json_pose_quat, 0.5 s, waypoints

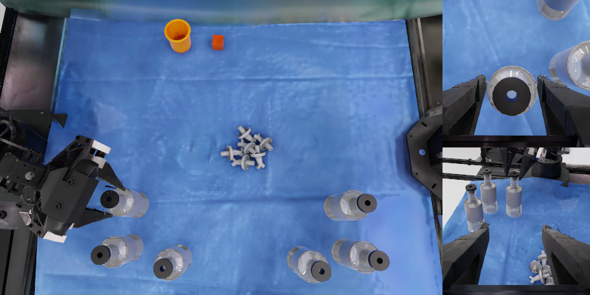R -40 -233 336, -13 98 -14, 99 14 1, 42. L -105 208 158, -20 -49 -85, -93 37 1, 41. Camera -142 5 680, 24 4 -97, 1 -100 -4
{"right": {"position": [-0.040, -0.233, 0.336], "rotation": [0.490, -0.494, -0.572, -0.434], "gripper": 0.042}, "left": {"position": [-0.105, 0.208, 0.158], "rotation": [0.231, 0.540, -0.795, 0.152], "gripper": 0.041}}

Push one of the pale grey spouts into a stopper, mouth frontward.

{"right": {"position": [-0.040, -0.233, 0.335], "gripper": 0.043}, "left": {"position": [-0.096, 0.198, 0.189], "rotation": [0.214, 0.568, -0.782, 0.138], "gripper": 0.043}}
